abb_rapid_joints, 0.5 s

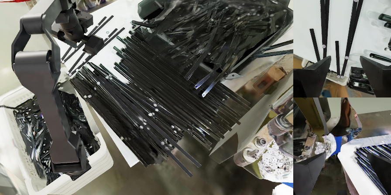R joints 0 70 73 -44 -1 -1, 353 -230 266, 75 2 -66, 2 -100 0, 86. L joints 56 118 94 -63 2 32, 231 564 57, 6 3 -100, 41 -91 0, 61. Camera 96 6 725, 27 35 -90, 79 -61 0
T_ROB_R: MoveAbsJ [-0.4,70.5,72.6,-43.6,-1.3,-1.1], vmax, fine, tool0;
T_ROB_R: g_MoveTo 85.7;
T_ROB_L: MoveAbsJ [56.3,118.0,94.1,-62.6,2.1,31.8], vmax, fine, tool0;
T_ROB_L: g_MoveTo 61.0;

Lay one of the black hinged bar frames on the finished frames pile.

T_ROB_R: g_MoveTo 86.0;
T_ROB_L: MoveAbsJ [56.8,121.3,94.6,-59.9,2.1,32.6], vmax, fine, tool0;
T_ROB_L: g_MoveTo 62.9;
